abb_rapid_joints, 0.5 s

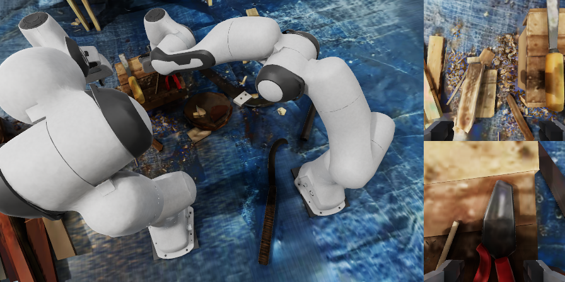R joints 38 49 5 -71 -7 122 85, 581 187 164, 5 0 -100, 8 -100 0, 52. L joints 10 -9 10 -136 1 131 53, 460 468 297, 6 1 -100, 18 -98 0, 75. Camera -132 171 970, 39 -9 -92, -25 -97 0
T_ROB_R: MoveAbsJ [37.5,49.3,5.2,-70.6,-6.8,122.0,84.6], vmax, fine, tool0;
T_ROB_R: g_MoveTo 51.7;
T_ROB_L: MoveAbsJ [9.6,-9.0,9.7,-136.5,1.0,130.8,53.0], vmax, fine, tool0;
T_ROB_L: g_MoveTo 75.0;

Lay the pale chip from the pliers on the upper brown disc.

T_ROB_R: MoveAbsJ [30.5,29.8,7.3,-94.1,-6.1,125.9,63.8], vmax, fine, tool0;
T_ROB_R: g_MoveTo 53.0;
T_ROB_L: g_MoveTo 78.0;
